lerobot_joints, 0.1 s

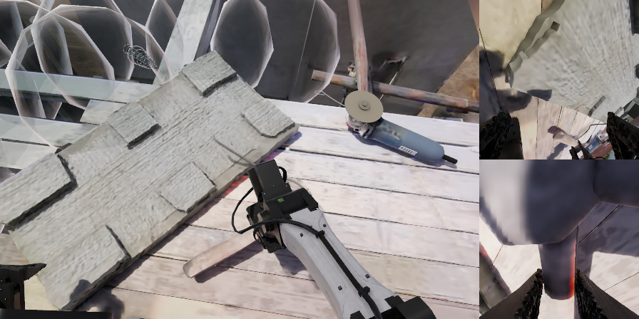R joints 29 90 55 -44 -4 83, 254 -4 53, 13 14 -98, -79 -58 -19, 33. L joints 97 92 71 -81 29 4, 53 396 133, 51 -14 -85, 86 13 49, 93. Camera 53 20 796, 44 6 -90, 15 -99 0
{"right_j1.pos": 29.5, "right_j2.pos": 89.8, "right_j3.pos": 54.6, "right_j4.pos": -44.1, "right_j5.pos": -3.7, "right_j6.pos": 82.5, "right_grip.pos": 36, "left_j1.pos": 97.0, "left_j2.pos": 92.1, "left_j3.pos": 70.6, "left_j4.pos": -81.4, "left_j5.pos": 29.2, "left_j6.pos": 4.3, "left_grip.pos": 99}

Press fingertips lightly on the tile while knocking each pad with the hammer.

{"right_j1.pos": 29.5, "right_j2.pos": 93.5, "right_j3.pos": 51.6, "right_j4.pos": -46.4, "right_j5.pos": -3.4, "right_j6.pos": 82.1, "right_grip.pos": 0, "left_j1.pos": 97.0, "left_j2.pos": 92.1, "left_j3.pos": 70.6, "left_j4.pos": -81.4, "left_j5.pos": 29.2, "left_j6.pos": 4.3, "left_grip.pos": 100}
